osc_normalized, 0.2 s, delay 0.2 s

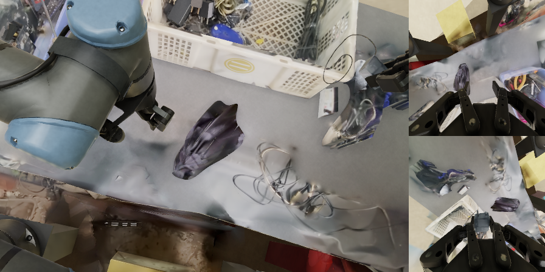R 488 -306 340, 12 19 -97, -81 59 2, 38. L 325 104 239, -3 -10 -99, 34 93 -10, 59. Camera 150 40 849, 26 -10 -96, 22 -96 16

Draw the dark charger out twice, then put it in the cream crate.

[0.310, 0.159, -0.029, 0.013, -0.007, -0.148, 0.99, 0.000, 0.000, 0.000, 0.000, 0.000, 0.000, -0.37]
